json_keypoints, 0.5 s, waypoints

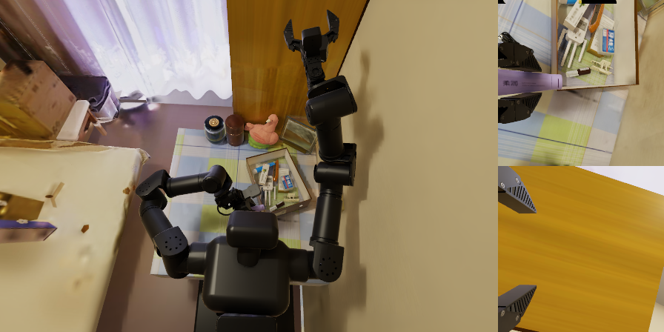R 708 -151 893, 99 10 13, 6 -96 27, 108. L 283 -19 186, 13 -40 -91, -94 -34 1, 35. Camera -119 11 1429, 45 0 -89, 5 -100 2
{"right": {"points": [589.9, -163.1, 877.7, 704.4, -89.8, 875.4, 712.3, -212.5, 910.3]}, "left": {"points": [267.3, 28.9, 294.5, 257.2, -28.5, 186.1, 309.2, -10.0, 185.5]}}

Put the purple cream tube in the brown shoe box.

{"right": {"points": [589.9, -163.2, 877.5, 704.4, -89.9, 875.5, 712.2, -212.6, 910.4]}, "left": {"points": [403.1, -55.5, 290.1, 400.6, -108.0, 181.8, 420.4, -105.2, 181.8]}}
